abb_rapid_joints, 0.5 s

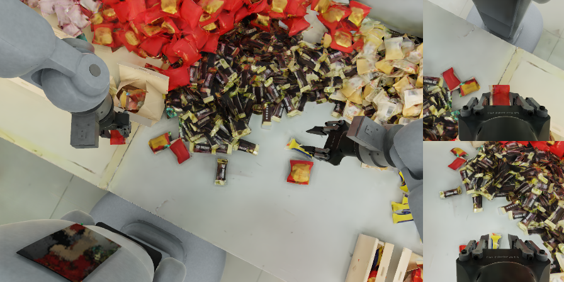R joints 26 29 -93 90 37 -5 -51, 429 -248 93, -1 47 -88, 100 4 1, 36. L joints 129 59 -60 -127 -20 11 38, 245 136 105, -12 -6 -99, -47 88 0, 36. Camera 211 -116 960, 14 7 -99, 44 -90 0
T_ROB_R: MoveAbsJ [26.3,29.2,-92.9,90.5,36.8,-4.5,-51.3], vmax, fine, tool0;
T_ROB_R: g_MoveTo 36.1;
T_ROB_L: MoveAbsJ [129.4,58.8,-60.4,-127.5,-19.7,11.3,38.2], vmax, fine, tool0;
T_ROB_L: g_MoveTo 35.8;

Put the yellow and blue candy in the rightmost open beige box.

T_ROB_R: MoveAbsJ [24.0,28.6,-94.0,85.9,35.8,0.5,-51.9], vmax, fine, tool0;
T_ROB_R: g_MoveTo 38.0;
T_ROB_L: g_MoveTo 28.8;
